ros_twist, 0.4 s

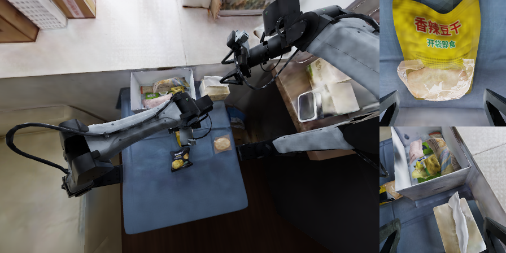R 342 -211 210, 15 69 -71, 94 -32 -11, 97. L 176 -24 46, 1 3 -100, -5 100 3, 97. Camera 67 -6 569, 20 -9 -98, -16 -99 6

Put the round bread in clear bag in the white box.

right_twist: {linear: {x: -0.001, y: -0.001, z: 0.000}, angular: {x: 0.01, y: 0.00, z: 0.00}}
right_gripper: {position: 0.098}
left_twist: {linear: {x: 0.000, y: -0.001, z: -0.024}, angular: {x: 0.01, y: 0.00, z: 0.00}}
left_gripper: {position: 0.098}
